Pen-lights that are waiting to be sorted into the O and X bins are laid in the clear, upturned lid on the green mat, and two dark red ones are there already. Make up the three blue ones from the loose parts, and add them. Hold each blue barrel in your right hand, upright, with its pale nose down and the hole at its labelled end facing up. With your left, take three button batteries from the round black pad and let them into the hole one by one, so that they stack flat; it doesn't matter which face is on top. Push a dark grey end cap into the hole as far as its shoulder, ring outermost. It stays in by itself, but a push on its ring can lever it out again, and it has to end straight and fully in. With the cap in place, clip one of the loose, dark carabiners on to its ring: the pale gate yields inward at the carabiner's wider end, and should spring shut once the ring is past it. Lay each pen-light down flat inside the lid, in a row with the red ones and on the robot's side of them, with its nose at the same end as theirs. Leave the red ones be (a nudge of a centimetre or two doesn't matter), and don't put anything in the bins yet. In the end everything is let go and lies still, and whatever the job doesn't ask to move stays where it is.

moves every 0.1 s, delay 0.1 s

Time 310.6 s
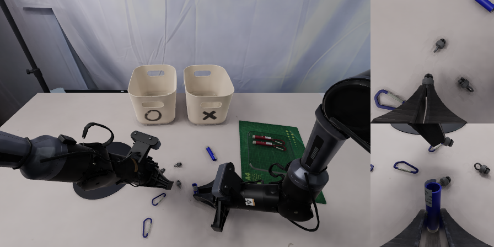C543 R508620307418549529533500594012 L483617319536583543588487454002

L504490502488476494499
L504490502488477494499
L504490501488477493499
L505490501488478493499
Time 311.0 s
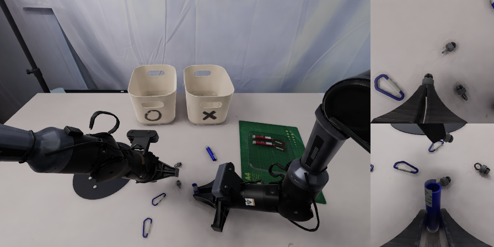C543 R508620307418549529533500594012 L483616318527588540596480481002

L505491501487477493499
L505491501487478493499
L505492500487478493499
L504494500486478493499
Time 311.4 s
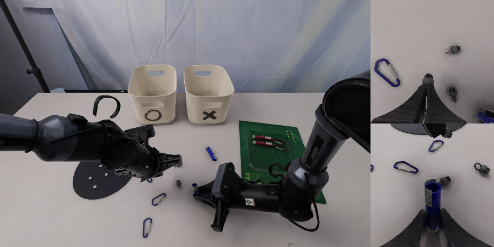C543 R508620307418549529533500594012 L484613317523592533596474507002

L503495501485478494499
L503496502485478494499
L503495501485478494499
L504496501484478493499
